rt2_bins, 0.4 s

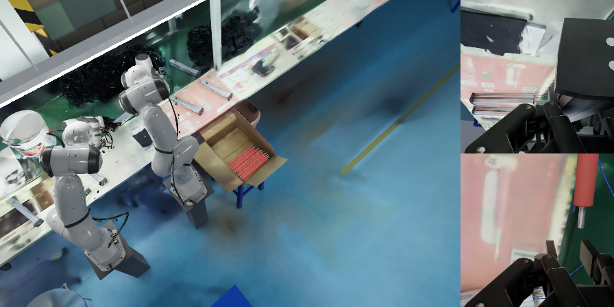R 552 -446 99, 0 4 -100, 98 18 1, 33. L 505 -171 136, 14 -70 -70, 98 19 0, 32. Camera -677 -28 1675, 34 -30 -89, -64 -76 1

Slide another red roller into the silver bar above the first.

0 128 128 128 128 128 128 255 128 128 128 128 128 128 254
